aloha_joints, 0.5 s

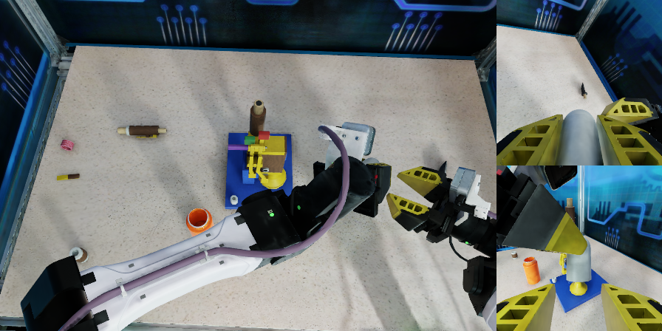R joints -14 62 22 40 -73 0, 277 -209 242, 50 87 0, 87 -50 1, 39. L joints -61 104 87 -8 -14 -40, 303 -158 263, 64 -65 -41, -44 -75 50, 28. Camera 34 34 826, 43 1 -90, 4 -100 1
[-1.059, 1.809, 1.520, -0.135, -0.244, -0.698, 0.30, -0.239, 1.082, 0.387, 0.701, -1.282, -0.008, 0.42]

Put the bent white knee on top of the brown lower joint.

[-1.010, 1.857, 1.796, -0.457, -0.387, -0.667, 0.00, -0.161, 1.152, 0.467, 0.665, -1.206, -0.032, 0.42]
